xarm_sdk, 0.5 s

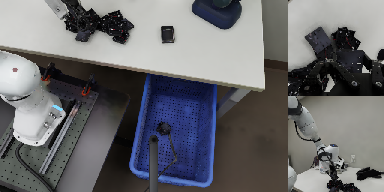R 434 31 113, 19 28 -94, 47 81 34, 63. Camera -152 -481 831, 37 12 -92, 30 -95 0
arm.set_servo_cartesian([434.2, 30.6, 113.0, 160.2, 1.5, 149.4])
arm.set_gripper_position(603)

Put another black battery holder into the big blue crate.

arm.set_servo_cartesian([417.3, 29.9, 119.5, 160.6, 0.0, 148.4])
arm.set_gripper_position(220)
